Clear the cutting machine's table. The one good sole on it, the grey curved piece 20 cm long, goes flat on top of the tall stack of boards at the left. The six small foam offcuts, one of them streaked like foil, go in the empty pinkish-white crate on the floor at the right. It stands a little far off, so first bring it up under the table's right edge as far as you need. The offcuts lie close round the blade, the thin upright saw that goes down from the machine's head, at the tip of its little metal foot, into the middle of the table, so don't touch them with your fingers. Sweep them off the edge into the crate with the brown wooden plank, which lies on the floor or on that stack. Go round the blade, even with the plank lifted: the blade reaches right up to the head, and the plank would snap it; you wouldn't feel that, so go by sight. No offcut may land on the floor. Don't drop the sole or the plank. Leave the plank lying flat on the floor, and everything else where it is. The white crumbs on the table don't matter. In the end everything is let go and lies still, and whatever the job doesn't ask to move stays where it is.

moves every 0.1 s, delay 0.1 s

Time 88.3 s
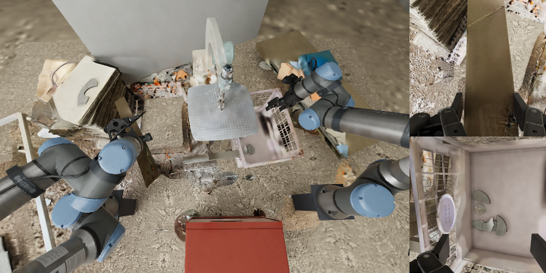C568 R590693365466594504593533517087 L429664313477586546589500545056

L522522551498503500490
L522528557498504499490
L521535563499503499490
L518543567499504499490
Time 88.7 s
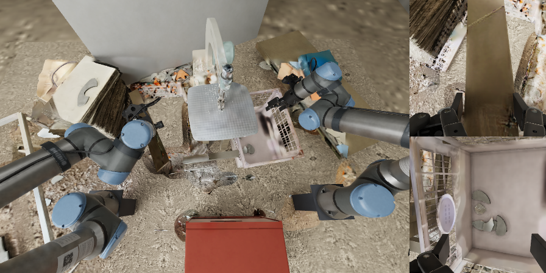C568 R590693365466594504593533517087 L437672331479587545591500542056

L515551569499504500490
L511560570499505500490
L506567568499505500490
L500573565499505499490
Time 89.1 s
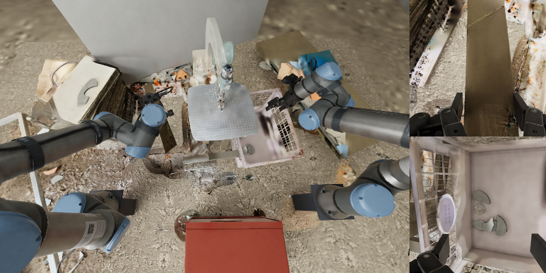C568 R590693365466594504593533517087 L443691356482587545593500537056

L494578560499505499490
L489582554500505499490
L485585546500505500490
L482586538500505500490
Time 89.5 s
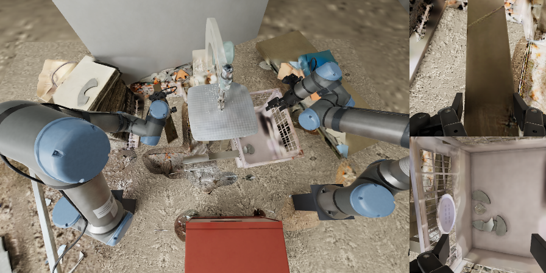C568 R590693365466594504593533517087 L441719377486588546595499531056

L479585530500505501490
L477581521501505501490
L477576513501505501490
L478569507501504500490
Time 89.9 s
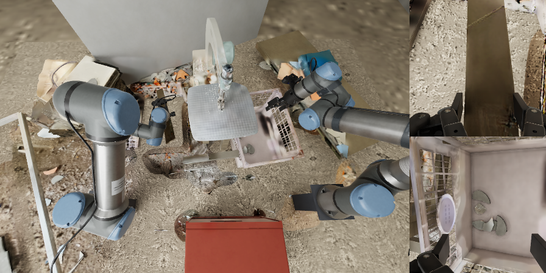C568 R590693365466594504593533517087 L434749388488587547597500525056

L479562502501503500490
L481553499501503500490
L485542497
L489531496501502501490
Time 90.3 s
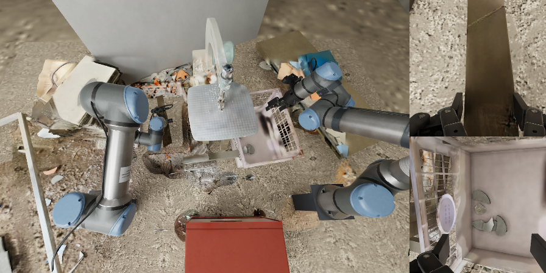C568 R590693365466594504593533517087 L427770389490587549598500521056

L493519497
L496509498
L498502500
hold
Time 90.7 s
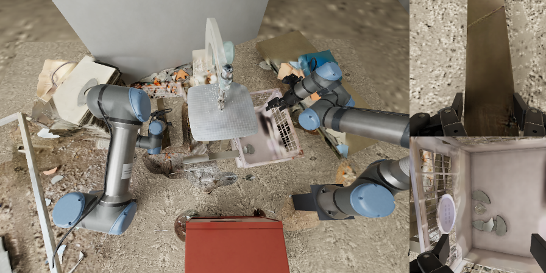C568 R590693365466594504593533517087 L425777388490586550598500519056

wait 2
L500506500
L500511500
L500514500
L500512500
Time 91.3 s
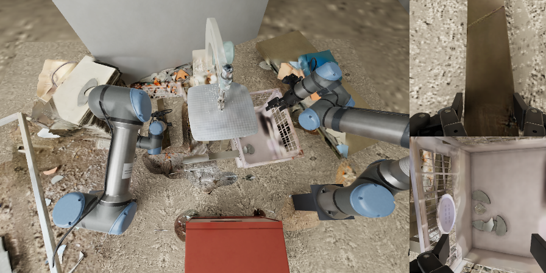C568 R590693365466594504593533517087 L424779388490586550598500519056

L500511500
L500510500
L500510500
L500508501
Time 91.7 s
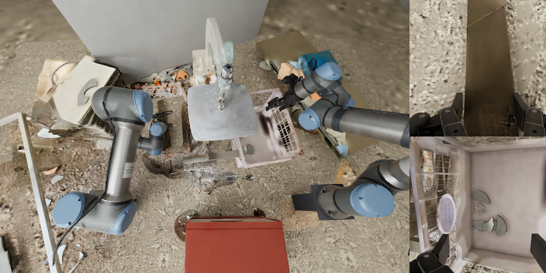C568 R590693365466594504593533517087 L424783388490586550598500519056

L500507501
L500504500500500500518
L500502500500500500518
L500500500500500500518
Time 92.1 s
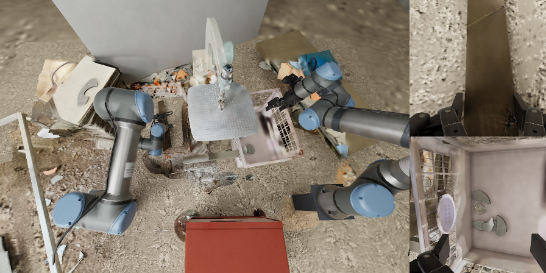C568 R590693365466594504593533517087 L424785388490586550598500519059

L500500500500500500512
hold
hold
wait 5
L500494500500500500514
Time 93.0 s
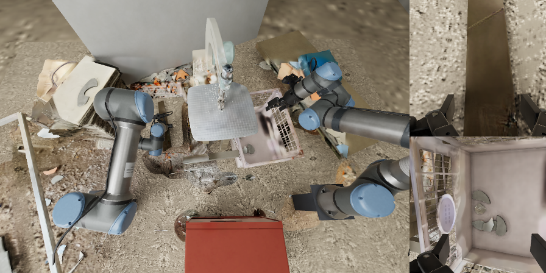C568 R590693365466594504593533517087 L424785388490586550598500519074

L500488500500500500514
L500483500500500500513
L500484501
L500490501
